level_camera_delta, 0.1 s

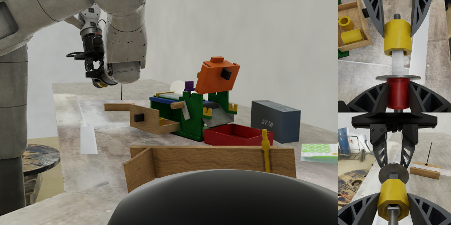R -215 130 1197, -39 28 88, 92 1 40, 34. L -248 132 1273, 21 86 -47, -92 0 -40, 26. Camera 294, 0 19 98, 100 0 0

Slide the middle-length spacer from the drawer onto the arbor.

R499500504500500500487 L500500500500500500486
